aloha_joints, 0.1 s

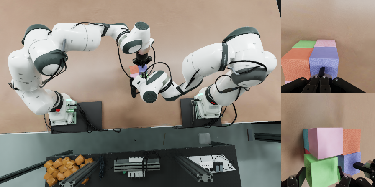R joints 47 6 37 -143 -57 139 36, 119 -67 120, 50 5 -87, 86 9 50, 67. L joints -51 29 -17 -104 -6 126 -70, 212 -62 136, -24 -2 -97, 12 -99 -1, 0. Camera -200 -25 1242, 20 -1 -98, -5 -100 0
[-0.892, 0.498, -0.296, -1.814, -0.109, 2.194, -1.222, 0.00, 0.826, 0.110, 0.653, -2.492, -0.989, 2.418, 0.634, 0.75]

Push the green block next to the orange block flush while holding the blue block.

[-0.891, 0.506, -0.296, -1.829, -0.107, 2.230, -1.213, 0.00, 0.817, 0.112, 0.645, -2.491, -1.001, 2.426, 0.624, 0.75]
